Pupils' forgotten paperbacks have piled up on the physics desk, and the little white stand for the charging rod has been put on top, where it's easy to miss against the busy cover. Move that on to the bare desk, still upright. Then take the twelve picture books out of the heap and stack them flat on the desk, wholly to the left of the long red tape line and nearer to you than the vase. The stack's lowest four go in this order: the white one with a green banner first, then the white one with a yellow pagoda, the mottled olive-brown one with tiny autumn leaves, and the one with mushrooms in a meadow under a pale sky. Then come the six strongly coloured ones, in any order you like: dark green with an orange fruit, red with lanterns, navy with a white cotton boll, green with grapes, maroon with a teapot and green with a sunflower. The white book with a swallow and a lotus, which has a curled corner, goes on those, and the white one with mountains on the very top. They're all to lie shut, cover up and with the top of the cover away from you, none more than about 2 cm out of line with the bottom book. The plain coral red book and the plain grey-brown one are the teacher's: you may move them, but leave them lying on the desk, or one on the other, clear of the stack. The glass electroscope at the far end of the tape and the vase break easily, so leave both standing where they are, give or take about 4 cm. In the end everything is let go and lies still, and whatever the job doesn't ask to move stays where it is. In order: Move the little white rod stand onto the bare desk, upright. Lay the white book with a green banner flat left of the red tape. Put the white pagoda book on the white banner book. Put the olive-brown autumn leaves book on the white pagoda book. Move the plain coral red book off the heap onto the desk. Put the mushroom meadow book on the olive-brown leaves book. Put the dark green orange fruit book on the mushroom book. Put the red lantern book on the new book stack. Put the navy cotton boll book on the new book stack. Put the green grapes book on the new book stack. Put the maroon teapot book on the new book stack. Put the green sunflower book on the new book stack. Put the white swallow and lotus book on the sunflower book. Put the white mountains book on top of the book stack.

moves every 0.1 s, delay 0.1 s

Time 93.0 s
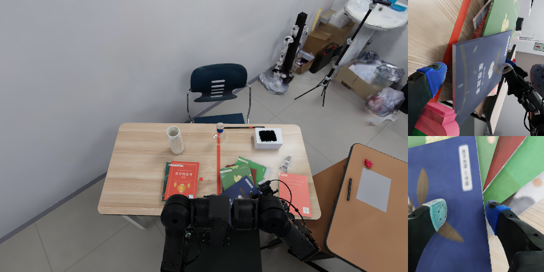C557 R561790347462567563589508545041e587723270 L506788333564542564533409527090e468730258

L500503498
hold
hold
hold
hold
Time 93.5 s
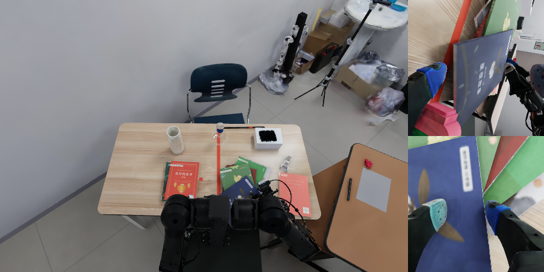C557 R561790347462567563589508545041e587723270 L506788332564543564533410527090e466731259

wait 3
L502504499499501499500
L504508497499502499500
L509511499499503499500
L513512501499504499500
R500501500 L516507507
R500502500 L518501512
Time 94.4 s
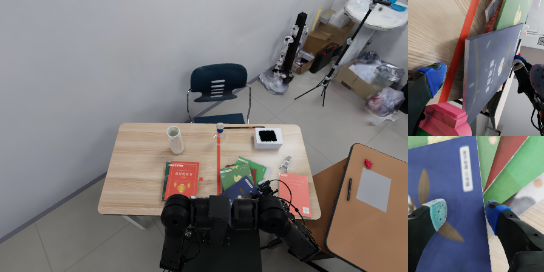C557 R561790347462567563589508545041e587723270 L509794332567544560534410527090e467733261

R500502500 L517498514e502508510
R499502501 L516498514e500507510
L510498508501500499495
L504499505501500500495
R500499501 L502498502501500499480
